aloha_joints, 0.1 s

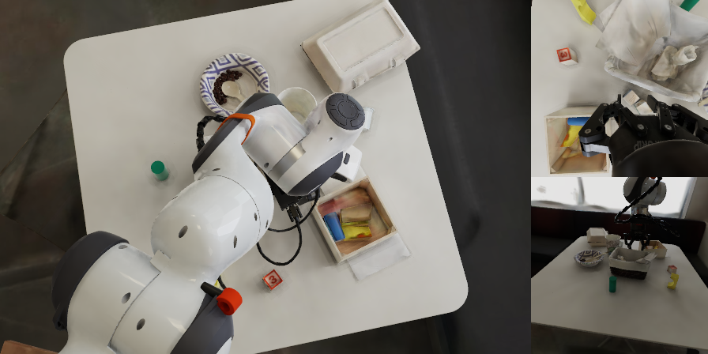R joints -14 34 -7 -106 15 126 21, 552 -180 59, -16 20 -97, 79 61 0, 62. Camera 249 -211 1311, 23 6 -97, 25 -97 0
[-0.243, 0.598, -0.131, -1.848, 0.257, 2.208, 0.361, 0.70]

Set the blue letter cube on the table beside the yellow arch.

[-0.247, 0.646, -0.125, -1.828, 0.266, 2.234, 0.349, 0.69]
